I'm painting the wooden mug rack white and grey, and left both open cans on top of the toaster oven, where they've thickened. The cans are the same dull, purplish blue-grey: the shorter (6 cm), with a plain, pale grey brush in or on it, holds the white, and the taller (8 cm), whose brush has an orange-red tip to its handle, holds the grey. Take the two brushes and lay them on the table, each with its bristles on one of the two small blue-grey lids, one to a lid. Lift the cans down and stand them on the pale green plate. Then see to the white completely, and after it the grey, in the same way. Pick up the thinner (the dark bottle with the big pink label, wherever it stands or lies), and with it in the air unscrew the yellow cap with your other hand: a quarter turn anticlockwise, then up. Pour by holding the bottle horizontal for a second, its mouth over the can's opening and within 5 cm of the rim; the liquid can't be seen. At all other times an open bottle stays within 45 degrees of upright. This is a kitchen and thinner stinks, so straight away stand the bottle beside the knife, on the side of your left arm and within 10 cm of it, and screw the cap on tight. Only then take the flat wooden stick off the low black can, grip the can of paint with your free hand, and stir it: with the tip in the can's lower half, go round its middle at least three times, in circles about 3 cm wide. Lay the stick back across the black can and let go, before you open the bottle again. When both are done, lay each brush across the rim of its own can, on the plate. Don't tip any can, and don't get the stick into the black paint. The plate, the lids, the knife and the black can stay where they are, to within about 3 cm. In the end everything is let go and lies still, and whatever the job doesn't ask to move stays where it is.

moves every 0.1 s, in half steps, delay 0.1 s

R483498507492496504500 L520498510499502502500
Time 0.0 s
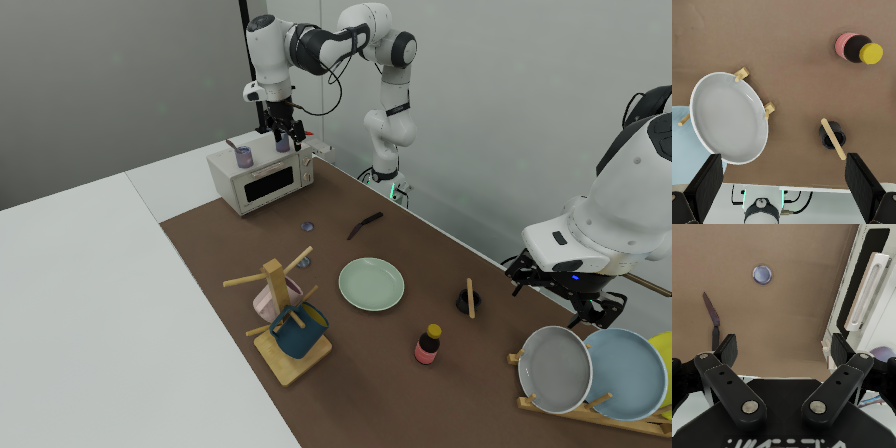C541 R465615476507599512424497565088e545558549 L594617328509599511428499569087e679559396

R462496515487492508500 L542496518498504503500
R430492528472486515500 L581490534495508504500
R408488545462480519500 L617484550493510507500
R387484561450474525500 L655478565490512510500
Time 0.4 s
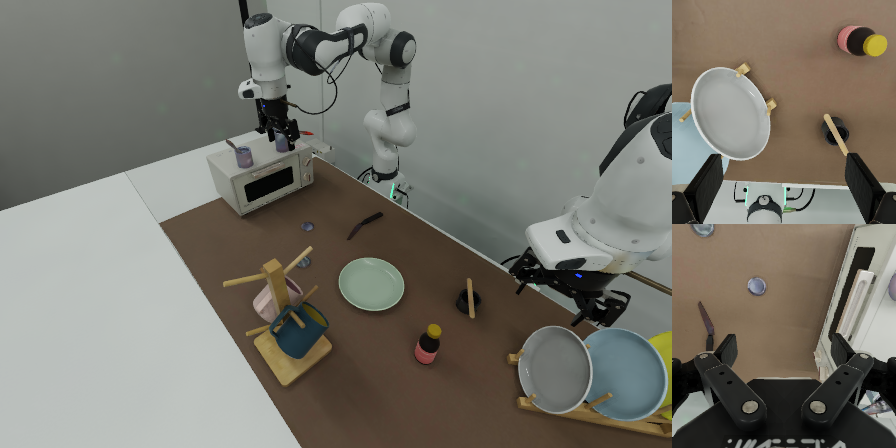C541 R457615476502600506422498562088e545558550 L598617330510599512429499571087e683559399

R377478574439470530500 L681476577486514512500
R375476578437468533500 L693478585485516514500
R377476579437468533500 L696484587484516516500
R393480566443470531500 L677492579484516516500
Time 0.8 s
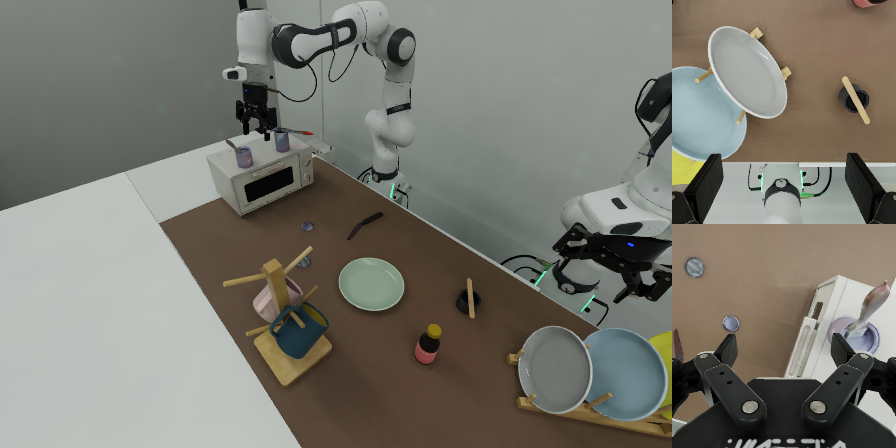C541 R435613485489597477414502550088e547556557 L620612339507599509434498575087e700558416

R405482553450474528500 L660498569483514513500
R429486533461480524500 L626504551486512509500
R447486519470484518500 L598506539488510506500
R469492505480490510500 L562510523492506501500
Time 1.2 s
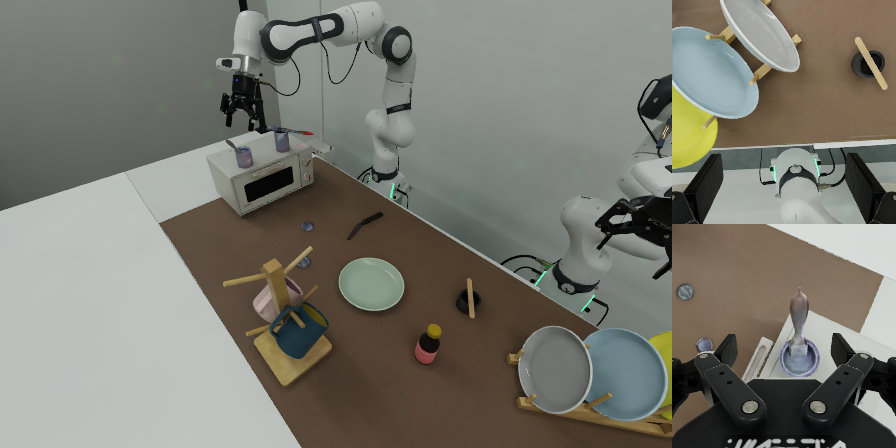C541 R420610495481586453408501539088e547556561 L642609349500600503439498579087e718564433

R482494497488494506500 L537510510496504499500
R490496493494496505500 L523510502
R493494493495498504500 L517508497
R493494493495498504500 L516504494
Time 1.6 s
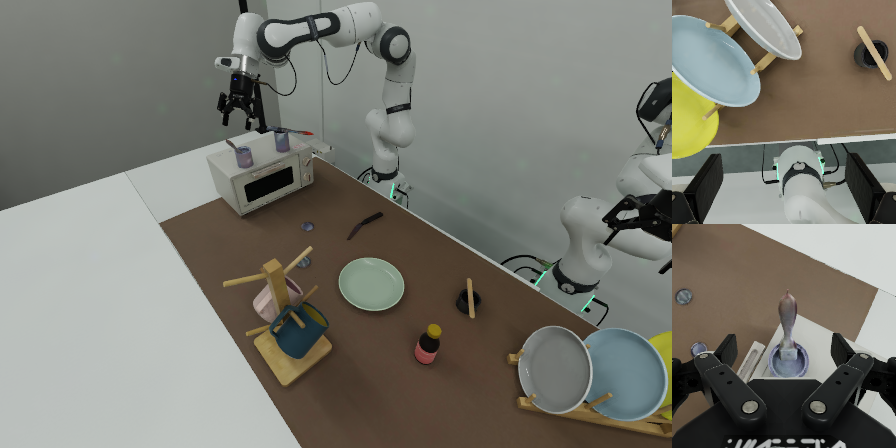C541 R418610496480584449407500536088e547556561 L646610352499600502440498580087e723567438

R494494491495498504500 L516502494
R495496494 L514502495
R498498496 L510502500
L506500502
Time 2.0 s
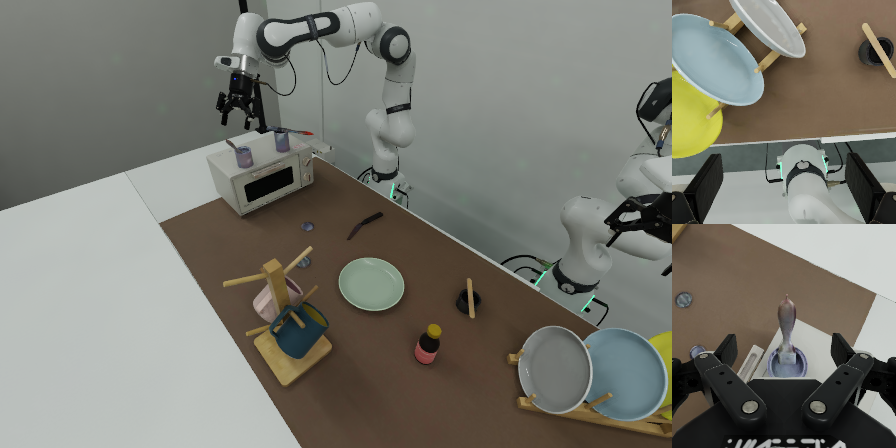C541 R417609495480582447406500535088e546556561 L647610351500600501440499580087e723567438

L503500502
L503498502
hold
hold
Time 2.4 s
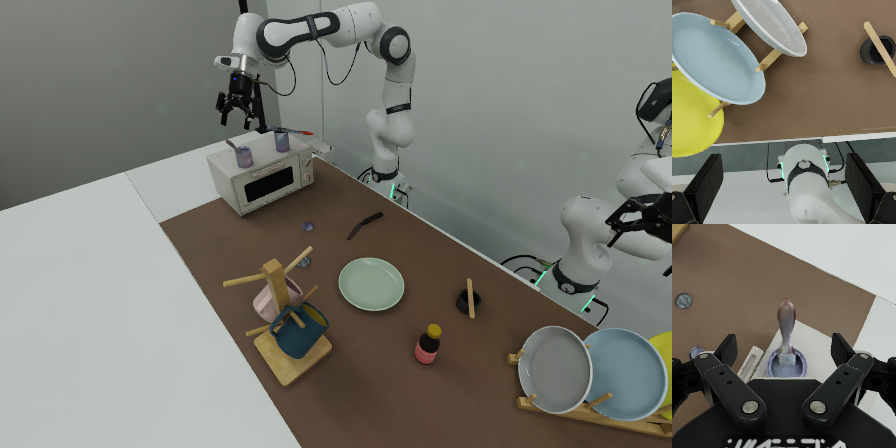C541 R417609495480582447406500535088e546556561 L648610351500600501440500580087e723568439

hold
hold
hold
hold
R493518490498500499467
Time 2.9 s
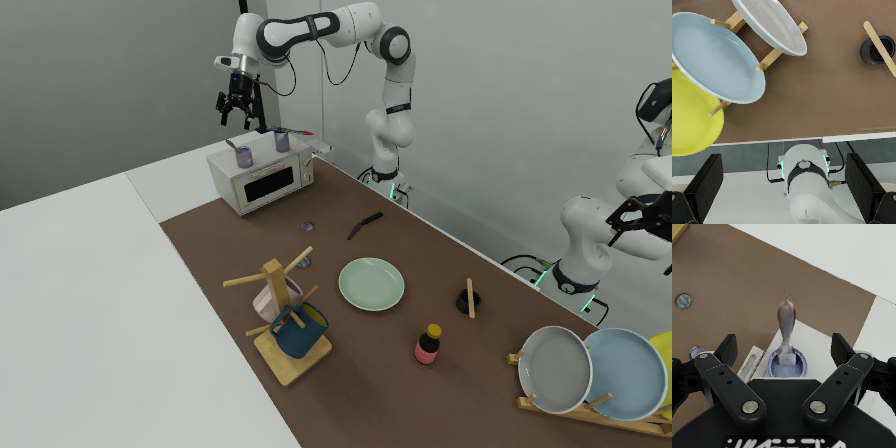C541 R417609495480582447406500535088e546556561 L648610351500600500440500580087e724568439

R487534481497500498467
R481552469497500498469
R478564462498500496486
R483556463
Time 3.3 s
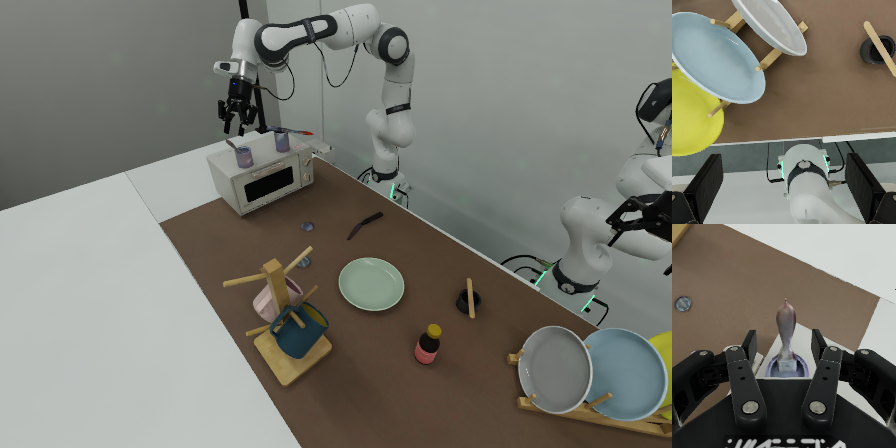C541 R415614492480581445406501535055e545557560 L648610351500600500440500580087e724568439

R486544468
R492522480
R497506488
R500496493
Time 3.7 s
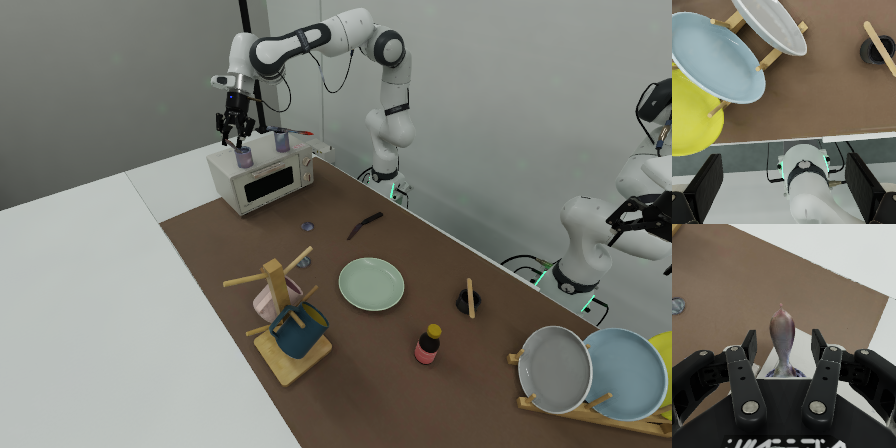C541 R413621488481582445407502536055e541558557 L648610351500600500440500580087e724568439

R501492496
R501492496
R501492496
R501492496
R502492497
R501492498
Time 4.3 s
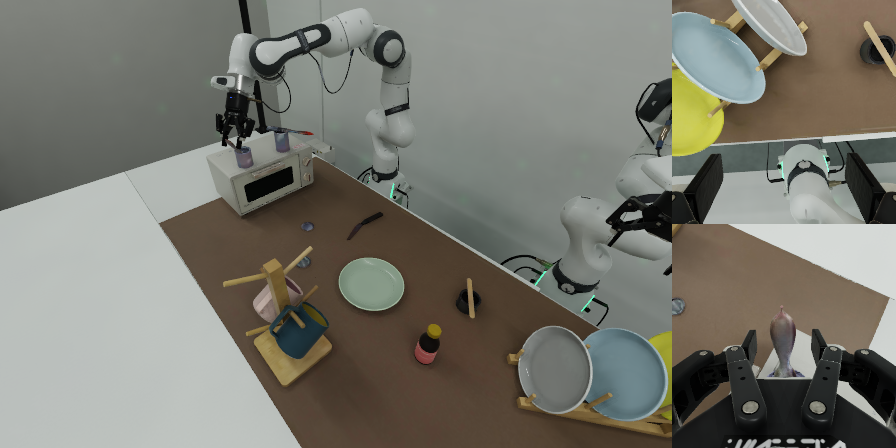C541 R413622488481581445406502535055e541558557 L648610351500600500440500580087e724568439

R500494500
R500494503
R500496503
hold
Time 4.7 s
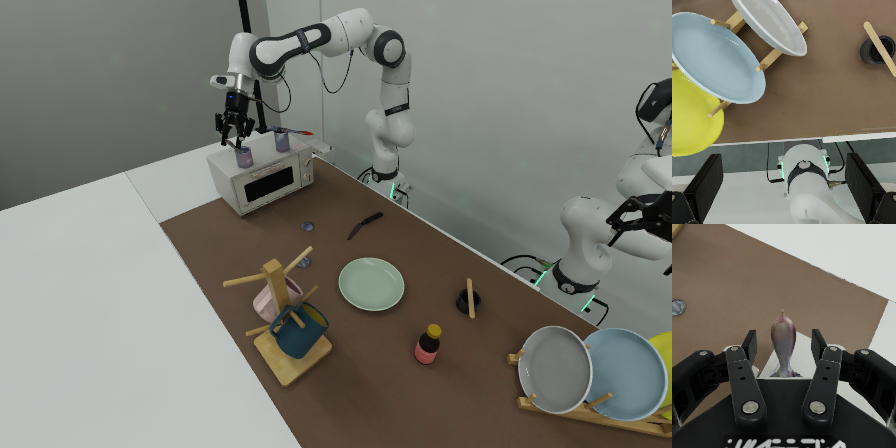C541 R413621487481581445406502535055e541558556 L648610351500600500440500580087e724568439

hold
hold
R504500501
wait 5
R503502500500500500460
R503502500500500500460
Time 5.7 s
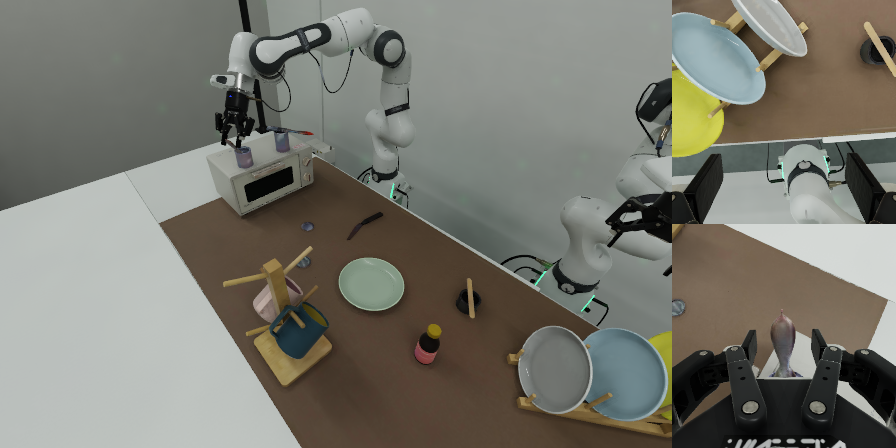C541 R413620487481581445406502535054e541558557 L648610351500600500440500580087e724568439

R502502501500500500460
R502502501500500500463
R502502501500500500478
R502502501500500500487
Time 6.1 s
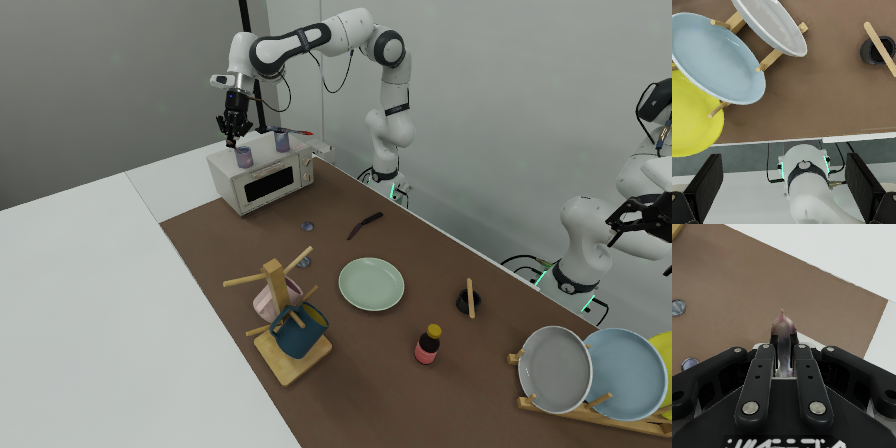C541 R413620487481581445406502535010e541558557 L648610351500600500440500580087e724568439

R502502501500500500493
R502502501500500500493
R502502501500500500493
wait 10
R500486503495500504493
R501470506488500506493
R501454508481500509493
R501442513477500511493
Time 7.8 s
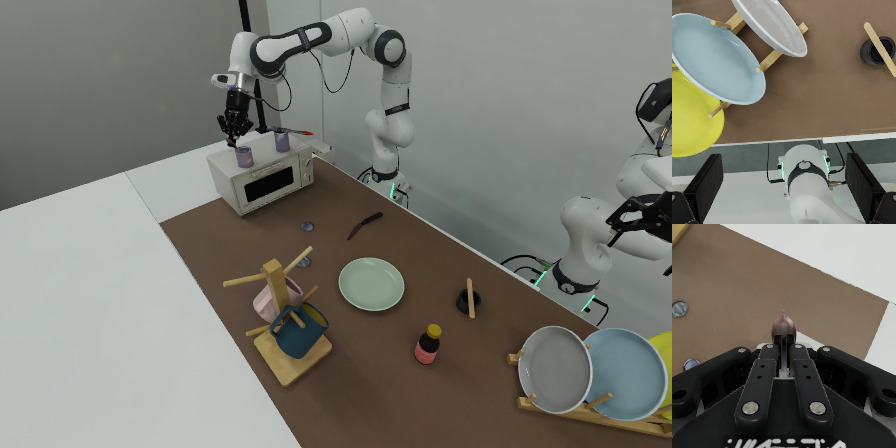C541 R414619488481580442406503535007e542557558 L648610351500600500440500580087e724568439

R499436514476502512493
R497434518475502514493
R496436516475502514493
R496438516476502512493
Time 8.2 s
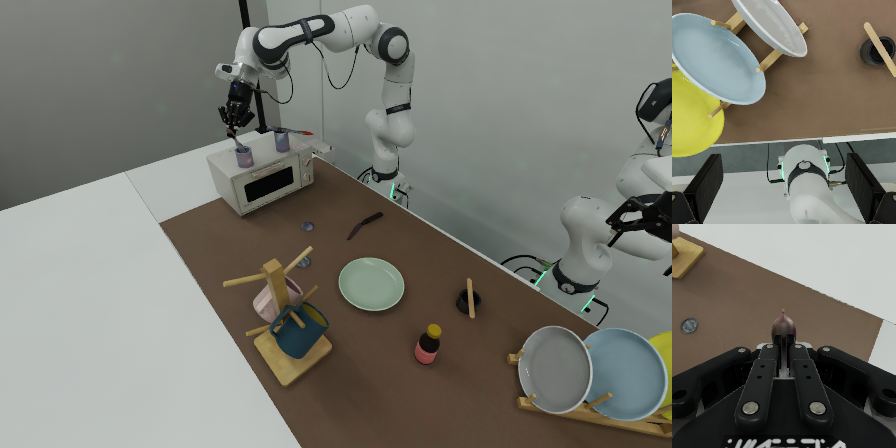C541 R415611489478571433406503534007e546556561 L648610351500600500440500580087e724568439

R496436516475502514493
R496434516475502514493
R500418527467502518493
R505404541460504521493
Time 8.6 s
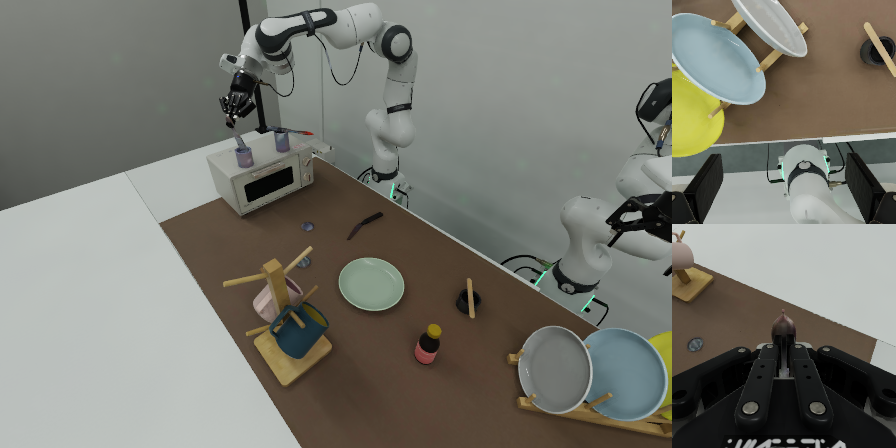C541 R415602491475560424406503534007e550556565 L648610351500600500440500580087e724568439

R527400544463494527493
R550404543469484532493
R585446512499464536493
R609484485524448542493
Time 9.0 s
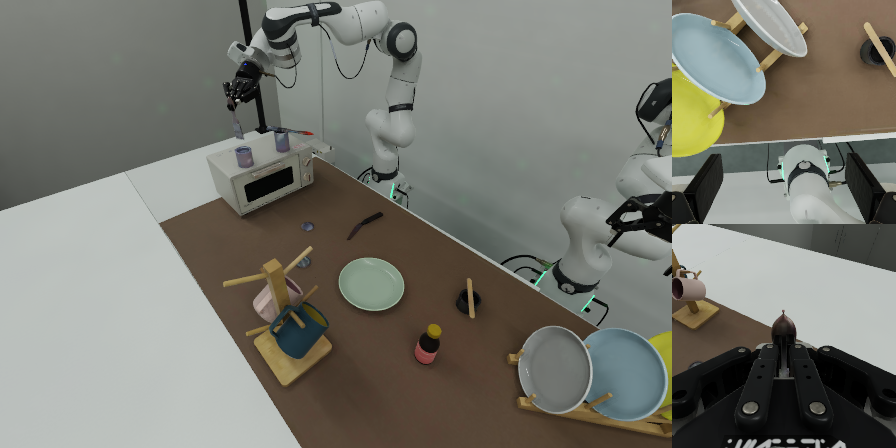C541 R419590497472542414405496530007e556555570 L648610351500600500440500580087e724568439

R622526465544440544493
R623552456555438547493
R622574455559436548493
R620588456561436549493
